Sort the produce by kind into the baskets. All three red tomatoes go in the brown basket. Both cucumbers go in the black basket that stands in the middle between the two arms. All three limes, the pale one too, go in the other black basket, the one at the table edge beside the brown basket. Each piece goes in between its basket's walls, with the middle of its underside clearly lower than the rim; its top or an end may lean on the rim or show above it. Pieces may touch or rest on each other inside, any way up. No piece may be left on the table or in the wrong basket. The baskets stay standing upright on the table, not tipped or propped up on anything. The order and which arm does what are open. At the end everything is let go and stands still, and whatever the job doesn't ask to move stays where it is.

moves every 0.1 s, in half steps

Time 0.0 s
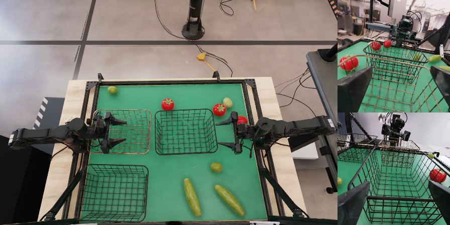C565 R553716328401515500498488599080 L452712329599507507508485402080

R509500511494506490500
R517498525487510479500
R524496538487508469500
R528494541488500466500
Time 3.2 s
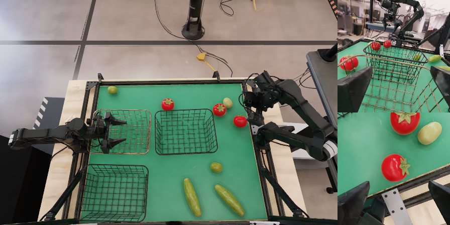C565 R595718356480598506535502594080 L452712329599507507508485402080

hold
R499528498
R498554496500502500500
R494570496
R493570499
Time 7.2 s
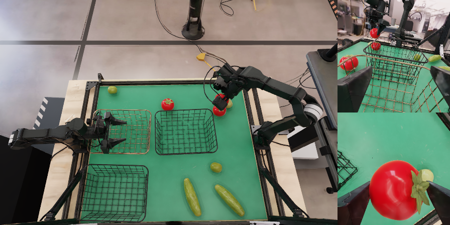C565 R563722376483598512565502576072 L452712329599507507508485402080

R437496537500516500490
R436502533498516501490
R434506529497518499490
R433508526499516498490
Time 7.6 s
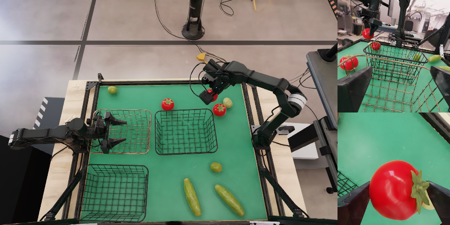C565 R550723382485598513573502568072 L452712329599507507508485402080

R432510524499516498490
R433514521499516498490
R431514522499516498490
R435518520499516498490
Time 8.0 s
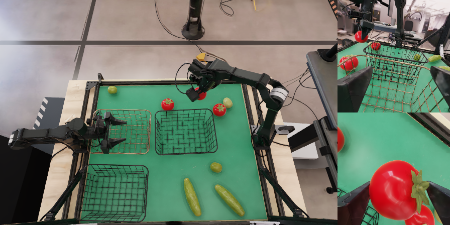C565 R536727387488598514580501560072 L452712329599507507508485402080

R434522519499514498490
R446534516499512498490
R460538512500510500490
R473532507500506500490
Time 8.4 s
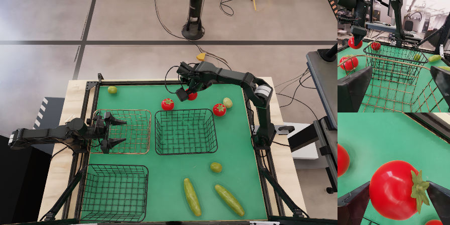C565 R527734389491599514584500554072 L452712329599507507508485402080

R486528504
R494526500
R498526501
R498520501
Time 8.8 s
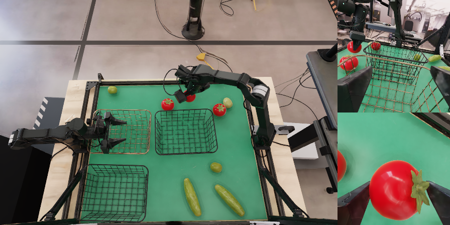C565 R525739390491599514585500553072 L452712329599507507508484402080

R499516503
R501514502
R500512500
R500510500
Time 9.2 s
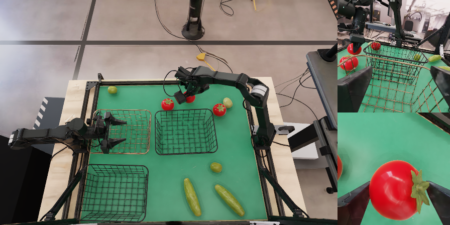C565 R525741390491599514585500553072 L452712329599507507508485402080

R498510501
R500508500
R501506502500502500514
R500506500500502500508
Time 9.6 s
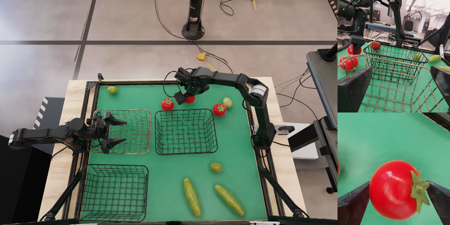C565 R525743390491599514585500553073 L452712329599507507508485402080

R500504500500500500507
hold
hold
hold
R500472500
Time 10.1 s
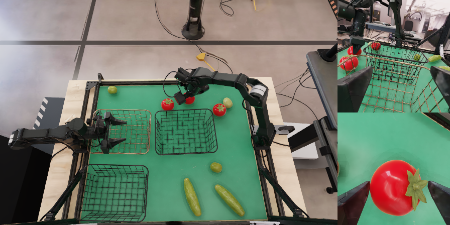C565 R525743390491599514585500553079 L452712329599507507508484402080

R502444499
R514422496501492502500
R526418494499482503500
R542442491500470504500
